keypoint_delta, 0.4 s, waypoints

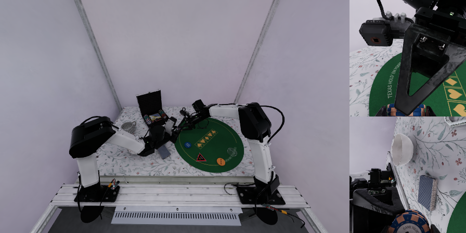R 31 514 497, -88 40 -27, 31 90 31, 40. L 14 508 480, 66 16 74, 75 0 -67, 38. Camera 651, -1 64 77, 100 1 0

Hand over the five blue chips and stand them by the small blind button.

R500500499504511503495487495 L500499500515499488486498514
